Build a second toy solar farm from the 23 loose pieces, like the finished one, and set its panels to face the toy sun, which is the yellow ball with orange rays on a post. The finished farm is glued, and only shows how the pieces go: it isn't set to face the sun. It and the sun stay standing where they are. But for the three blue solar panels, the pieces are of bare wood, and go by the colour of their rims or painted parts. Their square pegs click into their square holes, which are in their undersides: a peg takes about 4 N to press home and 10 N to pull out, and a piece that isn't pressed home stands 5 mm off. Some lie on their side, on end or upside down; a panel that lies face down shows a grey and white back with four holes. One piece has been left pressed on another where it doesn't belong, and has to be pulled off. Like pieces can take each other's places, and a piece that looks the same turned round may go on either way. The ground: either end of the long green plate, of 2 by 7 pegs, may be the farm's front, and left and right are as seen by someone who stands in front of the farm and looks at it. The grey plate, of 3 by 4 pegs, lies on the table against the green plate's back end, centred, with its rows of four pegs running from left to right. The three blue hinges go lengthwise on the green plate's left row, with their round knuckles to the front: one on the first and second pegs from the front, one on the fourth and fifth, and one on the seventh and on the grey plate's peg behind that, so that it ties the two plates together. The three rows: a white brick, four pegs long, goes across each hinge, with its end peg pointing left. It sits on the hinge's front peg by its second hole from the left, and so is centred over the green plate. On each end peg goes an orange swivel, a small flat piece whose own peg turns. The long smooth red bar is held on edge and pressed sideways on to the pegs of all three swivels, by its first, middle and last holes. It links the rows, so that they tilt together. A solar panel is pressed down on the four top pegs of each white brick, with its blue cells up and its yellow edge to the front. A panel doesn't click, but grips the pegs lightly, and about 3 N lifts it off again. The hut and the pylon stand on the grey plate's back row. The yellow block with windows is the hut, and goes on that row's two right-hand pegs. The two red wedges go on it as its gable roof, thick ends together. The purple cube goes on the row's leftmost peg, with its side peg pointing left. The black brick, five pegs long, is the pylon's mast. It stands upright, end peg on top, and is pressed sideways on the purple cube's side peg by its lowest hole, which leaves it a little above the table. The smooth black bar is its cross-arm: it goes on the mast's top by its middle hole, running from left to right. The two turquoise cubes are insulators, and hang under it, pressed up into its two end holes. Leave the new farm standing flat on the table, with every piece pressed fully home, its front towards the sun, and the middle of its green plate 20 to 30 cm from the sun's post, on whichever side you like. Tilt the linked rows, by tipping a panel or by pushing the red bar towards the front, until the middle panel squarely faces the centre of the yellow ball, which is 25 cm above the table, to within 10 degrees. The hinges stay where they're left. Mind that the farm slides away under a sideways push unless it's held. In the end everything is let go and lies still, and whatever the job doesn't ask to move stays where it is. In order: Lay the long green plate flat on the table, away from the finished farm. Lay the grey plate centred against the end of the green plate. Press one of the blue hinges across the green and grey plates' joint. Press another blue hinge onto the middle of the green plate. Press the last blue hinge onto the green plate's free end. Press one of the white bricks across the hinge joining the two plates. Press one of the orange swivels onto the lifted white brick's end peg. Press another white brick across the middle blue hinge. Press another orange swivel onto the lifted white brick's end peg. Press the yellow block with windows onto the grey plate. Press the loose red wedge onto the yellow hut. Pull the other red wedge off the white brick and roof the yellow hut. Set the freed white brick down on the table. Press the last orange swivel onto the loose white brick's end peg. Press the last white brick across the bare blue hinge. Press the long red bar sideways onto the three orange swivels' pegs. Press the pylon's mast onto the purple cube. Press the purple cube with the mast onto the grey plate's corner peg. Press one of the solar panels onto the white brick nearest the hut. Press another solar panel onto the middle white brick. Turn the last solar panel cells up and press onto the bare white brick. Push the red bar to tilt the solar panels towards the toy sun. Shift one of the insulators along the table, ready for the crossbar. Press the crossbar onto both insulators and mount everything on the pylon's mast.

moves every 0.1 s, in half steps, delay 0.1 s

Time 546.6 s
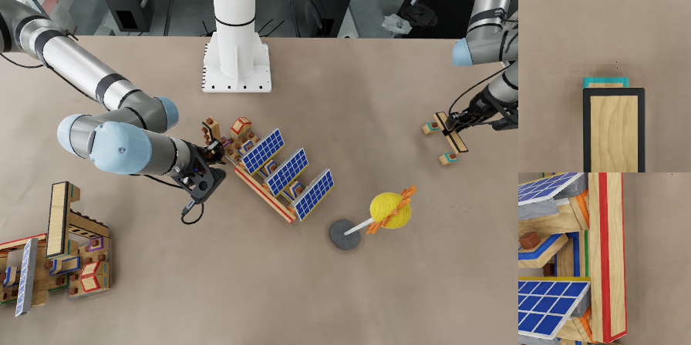C564 R478651328536587535438550439031 L664661369500600500401500483032

L504524494
L501514497
L500508500
hold
